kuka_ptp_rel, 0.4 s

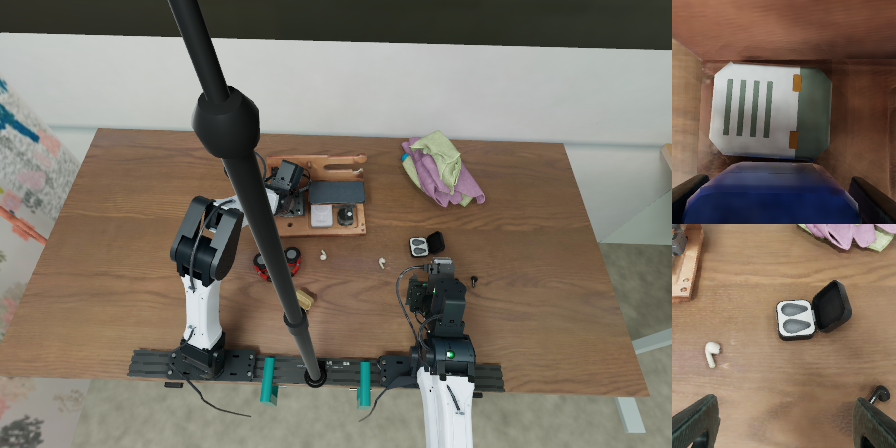R joints 0 9 18 -42 0 0, 194 -255 147, 83 -3 -56, -3 -100 2, 63. L joints -22 117 75 -21 -11 -23, 448 114 43, 48 3 -88, 8 -100 1, 65. Camera -152 -36 1001, 49 0 -87, 3 -100 1

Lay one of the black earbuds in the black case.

R: PTP_REL {A1 -10.99, A2 40.15, A3 15.00, A4 -0.55, A5 -3.33, A6 5.98}
R: GRIP(56.8)
L: PTP_REL {A1 -2.16, A2 -9.07, A3 0.34, A4 -8.37, A5 -0.74, A6 -0.75}
L: GRIP(72.4)
